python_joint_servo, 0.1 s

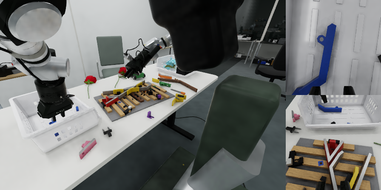R joints -58 -41 69 -70 40 -35 -15, 338 21 153, 0 88 -48, 100 2 3, 20. L joints -14 71 -32 -92 51 40 52, 292 444 92, 28 6 -96, 15 -99 -1, 30. Camera -295 509 447, 62 -62 -48, -70 -71 0
right.servo_j([-1.018, -0.707, 1.211, -1.216, 0.701, -0.616, -0.262])
right.gripper.move(0.020)
left.servo_j([-0.249, 1.236, -0.556, -1.597, 0.881, 0.691, 0.912])
left.gripper.move(0.030)

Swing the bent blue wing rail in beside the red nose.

left.servo_j([-0.266, 1.248, -0.579, -1.557, 0.955, 0.656, 1.013])
left.gripper.move(0.031)
